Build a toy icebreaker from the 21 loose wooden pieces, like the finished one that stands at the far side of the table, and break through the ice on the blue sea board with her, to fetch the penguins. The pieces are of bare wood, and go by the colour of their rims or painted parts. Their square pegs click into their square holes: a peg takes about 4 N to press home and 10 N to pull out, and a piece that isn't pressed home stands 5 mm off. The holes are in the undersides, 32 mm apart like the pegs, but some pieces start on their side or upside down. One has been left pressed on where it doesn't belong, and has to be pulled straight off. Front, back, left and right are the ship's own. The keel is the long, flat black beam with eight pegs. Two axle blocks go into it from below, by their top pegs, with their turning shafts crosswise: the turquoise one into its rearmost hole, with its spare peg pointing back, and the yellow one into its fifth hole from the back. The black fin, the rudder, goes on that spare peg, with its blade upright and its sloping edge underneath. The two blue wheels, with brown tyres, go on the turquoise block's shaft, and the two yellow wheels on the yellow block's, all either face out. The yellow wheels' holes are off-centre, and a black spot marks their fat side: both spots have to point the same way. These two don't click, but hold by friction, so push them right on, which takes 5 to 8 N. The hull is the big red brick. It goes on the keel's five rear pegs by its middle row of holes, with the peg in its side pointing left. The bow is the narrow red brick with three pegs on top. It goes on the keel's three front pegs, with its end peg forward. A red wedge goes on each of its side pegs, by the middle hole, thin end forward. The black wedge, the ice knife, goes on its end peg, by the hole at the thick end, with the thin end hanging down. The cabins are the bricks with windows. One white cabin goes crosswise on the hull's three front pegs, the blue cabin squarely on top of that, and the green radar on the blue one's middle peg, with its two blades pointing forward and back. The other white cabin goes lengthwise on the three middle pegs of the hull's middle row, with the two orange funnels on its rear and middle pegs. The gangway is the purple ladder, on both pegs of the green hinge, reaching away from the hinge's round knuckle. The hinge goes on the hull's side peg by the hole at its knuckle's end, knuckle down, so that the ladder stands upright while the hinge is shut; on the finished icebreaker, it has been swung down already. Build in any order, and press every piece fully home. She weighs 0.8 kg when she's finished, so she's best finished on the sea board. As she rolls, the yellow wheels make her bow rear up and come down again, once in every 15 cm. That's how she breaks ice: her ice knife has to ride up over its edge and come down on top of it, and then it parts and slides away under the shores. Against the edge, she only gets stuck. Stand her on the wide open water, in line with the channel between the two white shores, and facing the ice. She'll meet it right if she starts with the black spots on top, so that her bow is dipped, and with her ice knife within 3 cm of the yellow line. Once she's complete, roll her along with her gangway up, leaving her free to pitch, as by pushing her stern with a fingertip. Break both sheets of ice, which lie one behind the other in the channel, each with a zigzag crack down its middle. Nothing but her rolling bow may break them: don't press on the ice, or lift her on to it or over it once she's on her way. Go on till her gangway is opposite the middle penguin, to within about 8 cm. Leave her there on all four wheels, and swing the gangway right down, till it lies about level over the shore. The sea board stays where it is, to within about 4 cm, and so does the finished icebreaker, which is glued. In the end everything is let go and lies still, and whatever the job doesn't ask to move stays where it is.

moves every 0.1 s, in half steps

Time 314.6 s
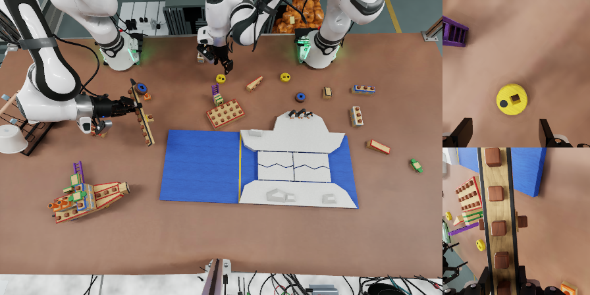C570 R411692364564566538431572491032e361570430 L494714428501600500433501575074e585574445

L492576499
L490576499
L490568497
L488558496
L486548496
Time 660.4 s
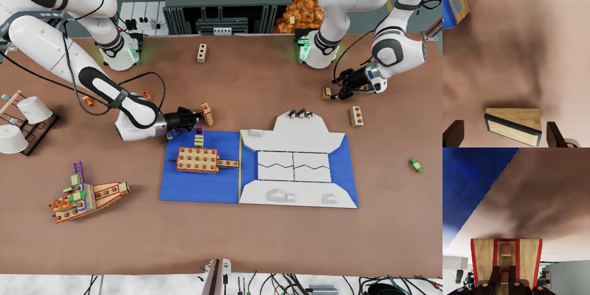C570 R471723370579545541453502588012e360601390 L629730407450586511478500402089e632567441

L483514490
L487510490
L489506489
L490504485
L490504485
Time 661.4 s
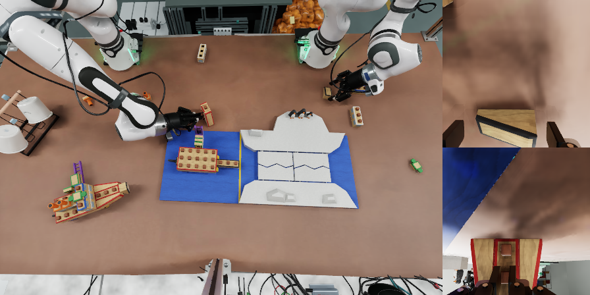C570 R471723370579545541453502588012e360601390 L627732405451586511478500402089e631567438

hold
hold
hold
hold
hold
L500498502498500500460
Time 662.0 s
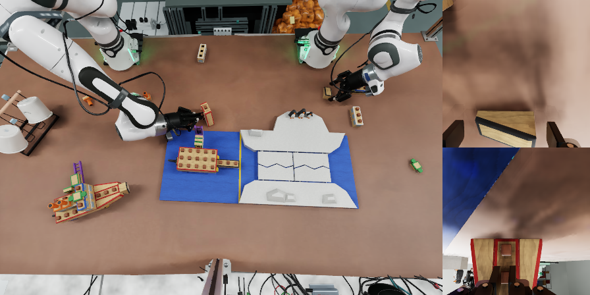C570 R471723370579545541453502588012e360601390 L628732405451586511478500402088e631567437

L500498502498500500460
L500498502498500500460
L500498502498500500460
L498498502498500500460
L498498502498500500460
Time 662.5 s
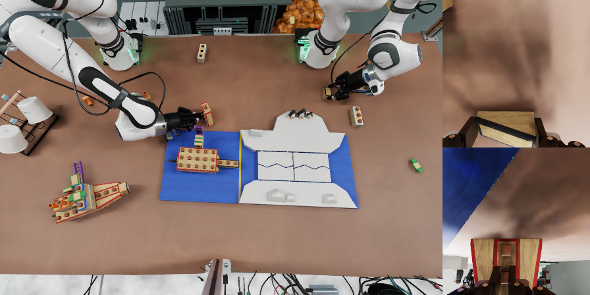C570 R471723370579544541453502588012e360601390 L628732405451586511478500402063e631567438

L498498502498500500460
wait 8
R500504500 L500480500
R500506500 L500464500
R500508500 L514428484498502500490
R500512500 L527392463498502500490
R500510500 L545364433496502503490
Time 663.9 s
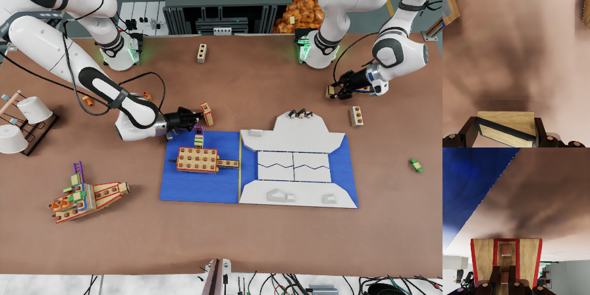C570 R471723370580544541453502588012e360602390 L631726403453587515474503403063e632566444

R500510500 L562352409494502503490
R500510500 L553362406494508501490
R500510500 L536380410498512498490
R500510500 L482408411503522496490
R500510500 L434426406505530495490
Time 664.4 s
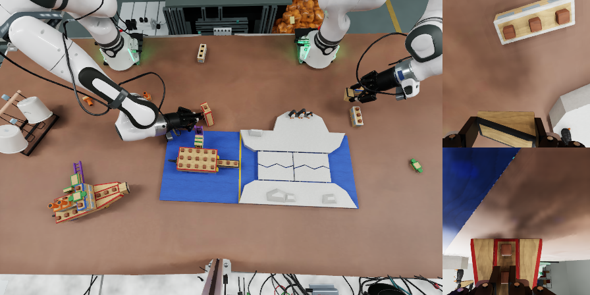C570 R471723370580544541453502588012e360602389 L636705384452587512468496406063e632565455

R500510500 L393448411505534493490
R500510500 L372466418507534491490
R500510500 L379484438507528493490
R500510500 L397494452509522495490
R500510502 L398500466508520497490
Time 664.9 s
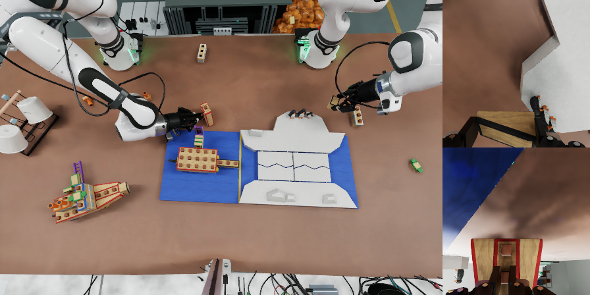C570 R471723369580544541453502588013e359602389 L613700371459589521448497415063e627565449

R500510502 L389500473508518497490
R500510502 L359498481506522497490
R500510502 L334496488507526495490
R500510502 L325496497507530495490
R500510502 L326498501505530495490
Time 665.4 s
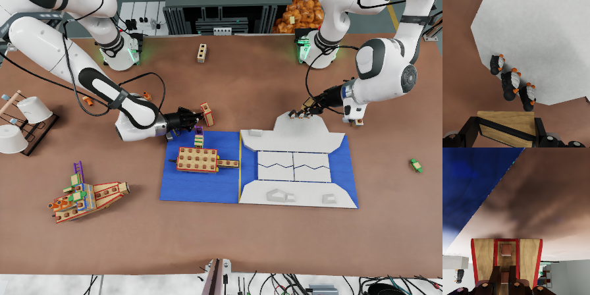C570 R471723369580544541453502588013e359602389 L584699370464588530433498425063e621566443

R500510502 L354500505504526497490
R500510502 L378502506504522497490
R500510502 L405502516504520499490
R500510502 L420500526504518499490
R500510502 L434496528504516499490
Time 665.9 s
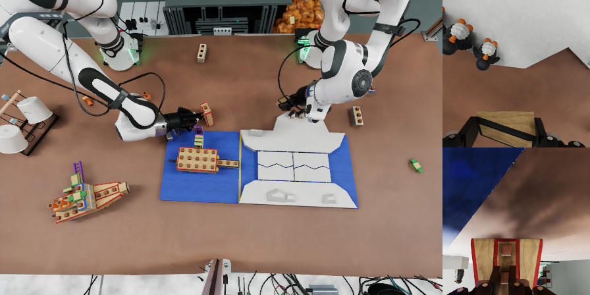C570 R471723369580544541453502588013e359602389 L561700374470588537422499438063e614567438

R500510502 L444494529504514499490
R500510502 L433492517504514499490
R500510502 L420492508506514499490
R500510502 L383492501506516499490
R500510502 L351496496508516499490
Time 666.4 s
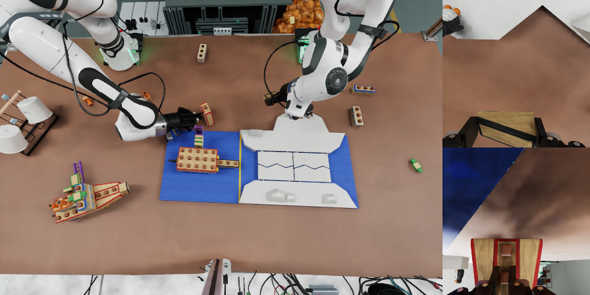C570 R471723369580544541453502588013e359602389 L546700378473588540415497447063e610569435

R500510502 L323498493508514497490
R500510502 L310500489508512497490
R500510502 L307500482508508497490
R500510502 L307500478508506497490
R500510502 L314500475509502495490
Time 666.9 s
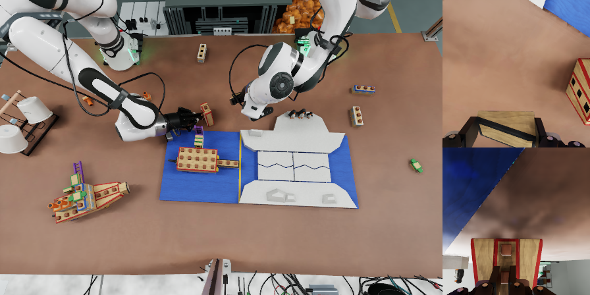C570 R471723369580544541453502588013e359602389 L515700379475587543411497454063e597575425

R500510502 L318498472507500495490
R500510502 L342498471505498495490e426580434
R500510502 L367498470503498492490e435578441
R500510502 L409498472501500492490
R500510502 L439496472501500492490
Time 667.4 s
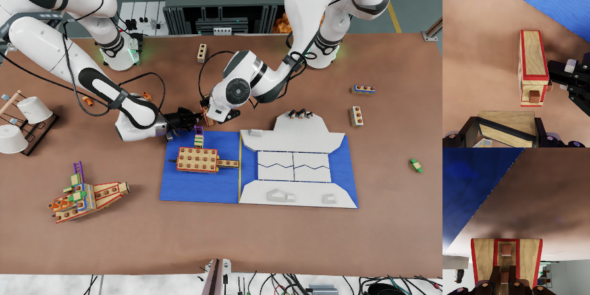C570 R471723369580544541453502588013e359602389 L483700377473585545411497454063e583588415

R500510502 L471494474501500490490
R500510502 L493494479499500490490
R500510502 L504492482499500490490
R500510502 L508492485497500490490
R500510502 L510492487497500490490
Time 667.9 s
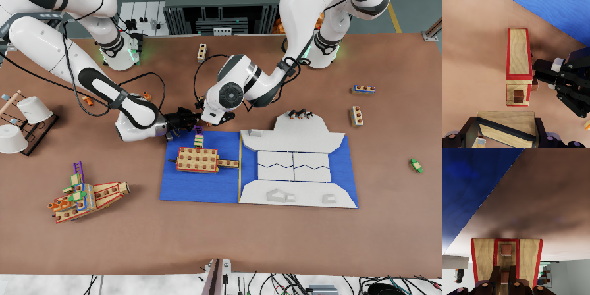C570 R471723369580544541453502588013e359602389 L479701376473585546411497454063e581592413

R500510502 L512492487497498490490
R500510502 L508492489499498492490
R500510502 L505496493
R500510502 L503500496
R500510502
